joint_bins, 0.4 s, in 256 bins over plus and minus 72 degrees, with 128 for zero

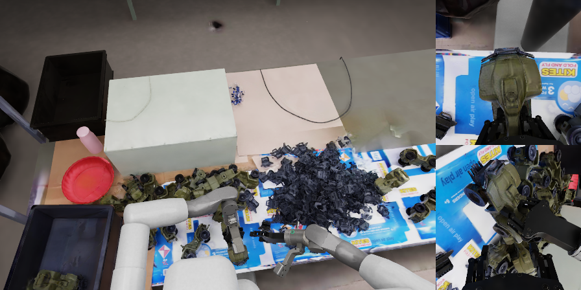R joints 9 96 -50 -123 -41 -26 -2, 262 -187 191, 22 72 -66, 22 62 75, 58. L joints -84 -2 113 -74 -22 -13 -69, 262 -98 123, -41 -9 -91, -17 99 -2, 25. Camera 45 -25 1352, 49 -3 -87, -8 -100 -1

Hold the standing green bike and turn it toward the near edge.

131 122 136 133 190 141 183 203 141 116 133 148 137 116 129 0
